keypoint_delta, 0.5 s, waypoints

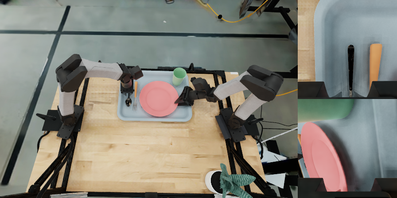R 199 902 394, -68 71 19, 68 70 -19, 27. L -111 902 453, -3 97 24, 100 3 1, 22. Camera 927, 2 90 43, 100 -2 0

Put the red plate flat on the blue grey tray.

R548450481500501497493496499 L465424479509499503500500502
